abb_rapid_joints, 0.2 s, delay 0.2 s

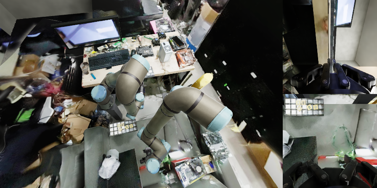R joints 229 -61 118 -147 -90 -50, -477 -69 -59, 0 -1 -100, 16 -99 1, 88. L joints -28 -53 138 -88 -22 -88, 248 -39 9, 99 -11 0, 0 -1 100, 11. Camera -338 11 971, 39 -3 -92, -3 -100 2
T_ROB_R: MoveAbsJ [228.8,-61.4,118.0,-147.2,-90.2,-50.1], vmax, fine, tool0;
T_ROB_R: g_MoveTo 87.6;
T_ROB_L: MoveAbsJ [-28.1,-52.6,138.1,-87.5,-21.8,-87.6], vmax, fine, tool0;
T_ROB_L: g_MoveTo 11.2;

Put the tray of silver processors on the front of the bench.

T_ROB_L: MoveAbsJ [-28.3,-52.1,138.0,-88.0,-22.0,-87.6], vmax, fine, tool0;
T_ROB_L: g_MoveTo 25.7;
